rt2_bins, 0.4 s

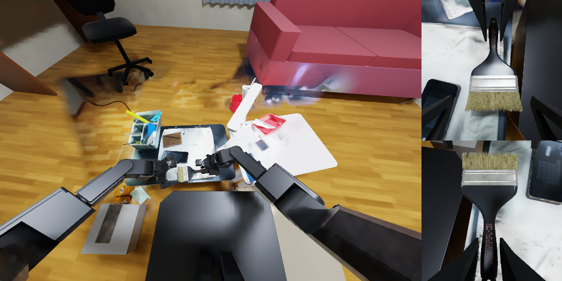R 394 68 69, -12 63 -77, 98 18 0, 26. L 374 190 100, 13 -65 -75, -98 -17 -1, 99. Base. Camera 218 26 698, 50 0 -87, 0 -100 0

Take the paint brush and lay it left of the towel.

0 128 128 128 128 128 128 255 124 114 114 127 130 128 0 128 128 128
